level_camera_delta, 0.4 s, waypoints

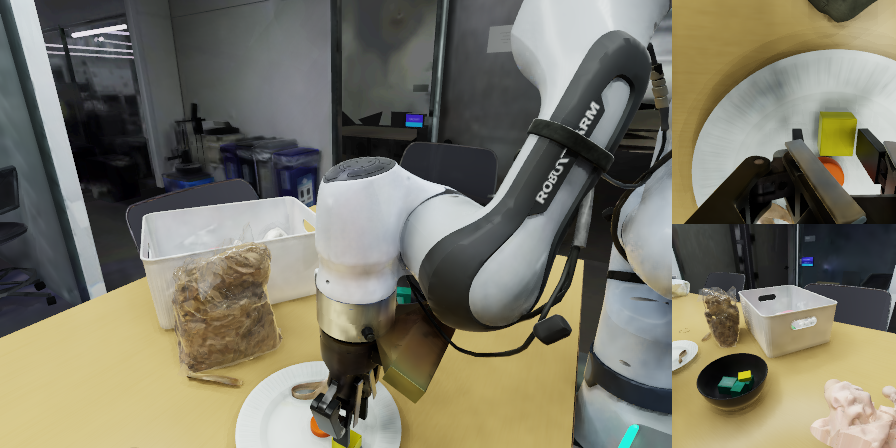R 20 414 363, 1 100 3, -53 3 -85, 43. Camera 451, 0 35 94, 100 0 0

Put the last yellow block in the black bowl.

R494526492497503501501
